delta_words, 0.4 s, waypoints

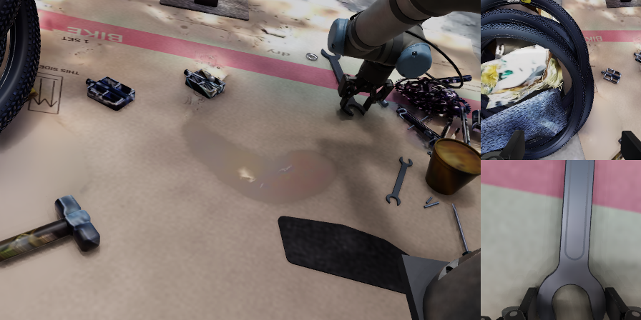R 462 685 1069, -3 99 16, 99 1 14, 66. L -483 -40 621, 2 88 48, 100 0 -4, 87. Camera 708, 14 66 74, 98 -20 0

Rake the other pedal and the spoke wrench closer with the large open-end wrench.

R left 2 down 3 away 7 tipaway 0 close 40 L open 1
